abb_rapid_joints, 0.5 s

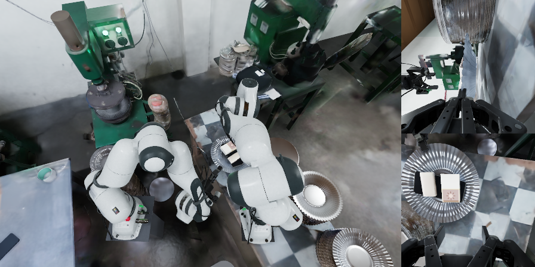R joints -50 -26 61 -138 26 122 -131, 444 -240 217, 0 0 -100, 82 57 0, 70. L joints -45 40 -38 -147 140 76 -72, 228 -149 84, 82 -57 -4, -3 4 -100, 2. Camera -193 -41 1245, 49 1 -87, 3 -100 1
T_ROB_R: MoveAbsJ [-50.1,-25.9,61.1,-138.1,26.3,122.0,-131.0], vmax, fine, tool0;
T_ROB_R: g_MoveTo 70.2;
T_ROB_L: MoveAbsJ [-44.6,39.8,-37.6,-147.4,140.4,76.5,-72.1], vmax, fine, tool0;
T_ROB_L: g_MoveTo 2.3;

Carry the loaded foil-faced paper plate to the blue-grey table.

T_ROB_R: g_MoveTo 69.9;
T_ROB_L: MoveAbsJ [-45.3,38.9,-37.5,-149.3,141.0,73.6,-74.2], vmax, fine, tool0;
T_ROB_L: g_MoveTo 0.0;
